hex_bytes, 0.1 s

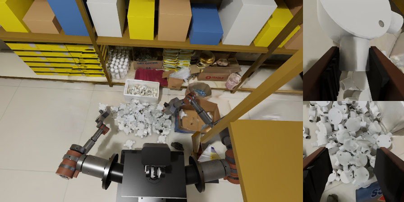R 139 1251 590, -48 86 17, 49 10 87, 42. L -435 1441 642, -9 69 72, 75 -43 51, 23. Camera 1607, 2 88 47, 100 -2 0

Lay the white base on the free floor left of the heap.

8008008008008008006CB7036288728727FC782FFF
